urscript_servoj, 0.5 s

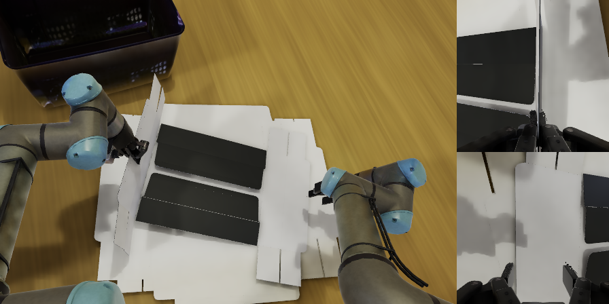R joints -116 -111 -106 -59 117 -14, 476 -491 94, 11 46 -88, 20 86 47, 62. L joints -86 -109 -95 -72 72 18, 583 64 166, -7 -30 -95, 21 93 -31, 3. Camera 136 -5 1114, 43 -18 -88, -8 -98 16
servoj([-2.0321, -1.9445, -1.8537, -1.0369, 2.0407, -0.2466]) # right
rq_move(74) # right
servoj([-1.4993, -1.8942, -1.6638, -1.2522, 1.2586, 0.3220]) # left
rq_move(245) # left

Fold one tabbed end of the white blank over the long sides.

servoj([-1.4970, -1.9061, -1.6806, -1.2239, 1.2601, 0.3238]) # left
rq_move(255) # left
